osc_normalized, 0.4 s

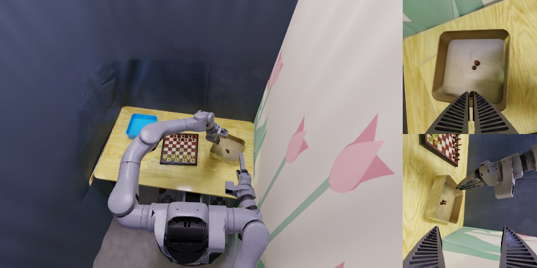R 369 -254 213, 94 2 -34, 34 2 94, 119. L 576 -149 91, 16 -27 -95, -92 30 -24, 8. Camera -187 -29 1333, 55 -1 -83, 2 -100 3

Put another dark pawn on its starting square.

[0.000, 0.000, 0.000, 0.000, 0.000, 0.000, -0.98, 0.080, 0.639, 0.023, 0.007, 0.056, 0.350, 0.99]
